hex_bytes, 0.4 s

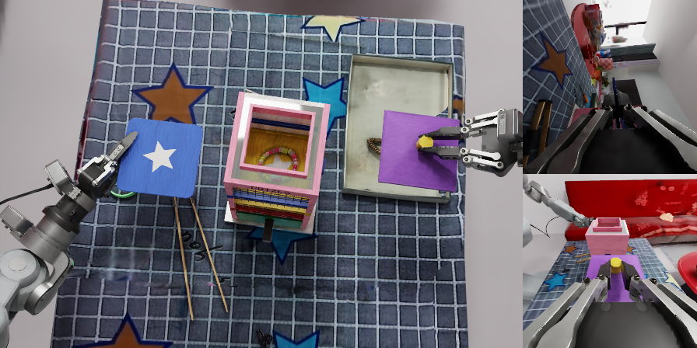R 242 846 282, -90 41 13, 14 0 99, 20. L -218 979 337, 60 2 80, 2 -100 1, 4. Camera 1155, 0 96 27, 100 0 0

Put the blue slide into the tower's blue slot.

800800800800800800FFF75E8739217F17DB7FDFFF
